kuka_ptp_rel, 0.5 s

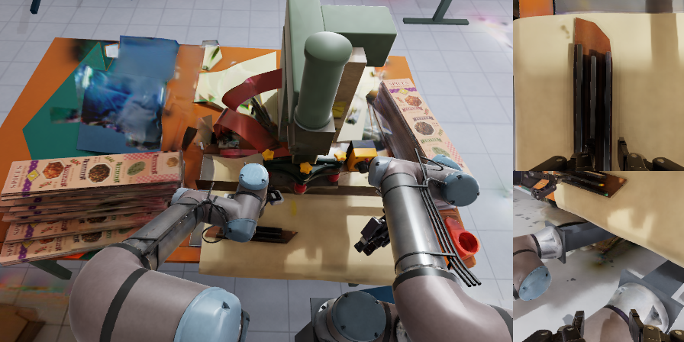R joints -103 -79 -124 -114 119 137, 172 -283 195, -53 60 -60, 8 -67 -74, 51. L joints -104 -84 -139 -47 91 81, 301 30 51, 0 1 -100, 100 -8 0, 26. Camera -124 19 1043, 54 0 -84, 2 -100 1

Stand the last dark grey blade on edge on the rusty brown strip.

L: PTP_REL {A1 0.41, A2 3.17, A3 2.03, A4 -5.15, A5 -0.48, A6 0.41}
L: GRIP(50.3)
